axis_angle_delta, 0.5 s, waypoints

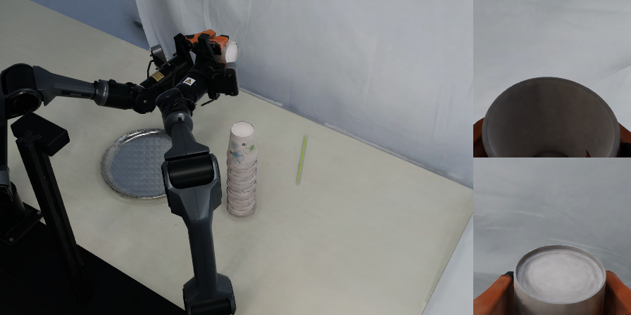R 466 -35 361, 100 7 -1, 0 -14 -99, 57. L 471 4 356, 92 -32 22, -19 13 97, 67. Camera -496 -666 1215, 59 36 -72, 53 -85 0

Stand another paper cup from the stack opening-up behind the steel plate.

right position: -0.8 -0.2 0.1; rotation: -0.72 -0.42 0.55 0.6; gripper: 9.2
left position: 0.3 0.5 -0.1; rotation: 0.85 0.41 -0.33 1.2; gripper: 5.9
